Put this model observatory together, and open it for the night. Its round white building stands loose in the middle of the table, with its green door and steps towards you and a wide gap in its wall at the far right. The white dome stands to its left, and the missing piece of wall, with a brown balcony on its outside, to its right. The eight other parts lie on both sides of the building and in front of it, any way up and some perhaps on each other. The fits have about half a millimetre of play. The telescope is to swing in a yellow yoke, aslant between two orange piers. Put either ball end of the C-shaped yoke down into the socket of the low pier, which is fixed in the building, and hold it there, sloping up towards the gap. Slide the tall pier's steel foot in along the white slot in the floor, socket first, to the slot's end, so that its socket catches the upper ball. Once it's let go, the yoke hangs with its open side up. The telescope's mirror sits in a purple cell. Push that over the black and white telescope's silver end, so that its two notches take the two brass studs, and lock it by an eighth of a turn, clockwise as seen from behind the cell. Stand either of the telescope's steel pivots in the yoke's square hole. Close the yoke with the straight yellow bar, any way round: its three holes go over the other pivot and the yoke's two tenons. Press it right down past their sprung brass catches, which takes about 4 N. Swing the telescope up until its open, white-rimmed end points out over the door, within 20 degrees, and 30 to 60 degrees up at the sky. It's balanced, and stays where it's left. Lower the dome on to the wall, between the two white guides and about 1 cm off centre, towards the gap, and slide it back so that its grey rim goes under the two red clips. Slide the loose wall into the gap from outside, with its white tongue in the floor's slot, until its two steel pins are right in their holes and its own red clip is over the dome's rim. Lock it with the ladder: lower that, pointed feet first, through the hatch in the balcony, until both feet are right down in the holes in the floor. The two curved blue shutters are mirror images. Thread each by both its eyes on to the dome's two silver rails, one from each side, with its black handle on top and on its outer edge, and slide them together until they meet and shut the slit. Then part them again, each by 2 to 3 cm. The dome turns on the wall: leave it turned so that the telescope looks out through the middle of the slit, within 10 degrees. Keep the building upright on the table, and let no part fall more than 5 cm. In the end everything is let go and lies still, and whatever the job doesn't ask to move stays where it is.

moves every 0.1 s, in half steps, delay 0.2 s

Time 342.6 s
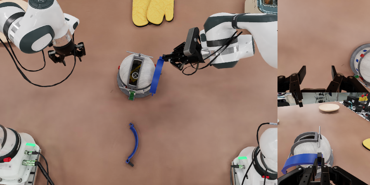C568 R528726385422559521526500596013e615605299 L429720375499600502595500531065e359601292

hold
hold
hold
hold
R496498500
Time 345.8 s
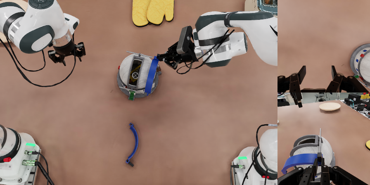C568 R522727385423561520526502596013e615606304 L429720375499600502595500531065e359601292

R504496497
R505496498
R504496497
R504496497
R504496497
R504496497
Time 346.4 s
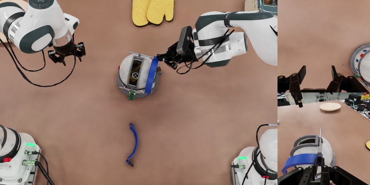C568 R522727385423561520526501597013e615606304 L429720375499600502595500531065e359601292

R504496497
R504498497
R503500495
R503502495
R503502495
R500502496
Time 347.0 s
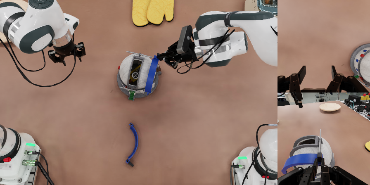C568 R522726386423561520526500597013e615606303 L429720375499600502595500531065e359601292

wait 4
R501498498
R504498497
R509498496
R516498495
R521496495
